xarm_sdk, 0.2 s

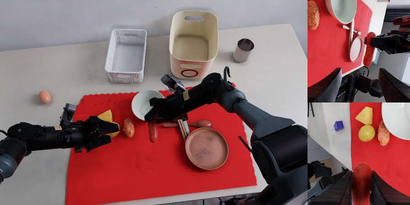R 279 -36 170, -8 78 -62, -1 -62 -78, 25. L 226 87 210, 20 -84 -51, 18 -48 86, 59. Camera -34 -30 898, 45 -2 -89, -8 -100 -2
right.set_servo_cartesian([278.5, -36.3, 170.3, -128.4, 3.1, 3.3])
right.set_gripper_position(216)
left.set_servo_cartesian([225.6, 86.9, 210.1, 121.0, 3.3, 15.2])
left.set_gripper_position(506)

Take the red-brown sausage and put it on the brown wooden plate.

right.set_servo_cartesian([269.8, -72.1, 164.3, -136.9, 3.4, 2.8])
right.set_gripper_position(0)
left.set_servo_cartesian([220.0, 108.2, 213.9, 121.3, 2.9, 21.1])
left.set_gripper_position(513)
